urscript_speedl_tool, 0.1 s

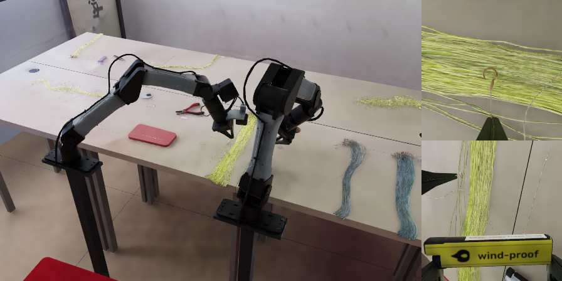R 203 751 1110, -57 74 35, 75 65 -13, 74. L 80 815 1199, 44 89 5, -17 14 -98, 0. Camera 845, 0 57 82, 100 0 0

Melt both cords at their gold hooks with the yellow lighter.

speedl(in_tool([0.000, 0.000, 0.000, 0.00, 0.00, 0.00]), a=5) # right
rq_move(79) # right
speedl(in_tool([0.000, 0.000, 0.000, 0.00, 0.00, 0.00]), a=5) # left
rq_move(255) # left
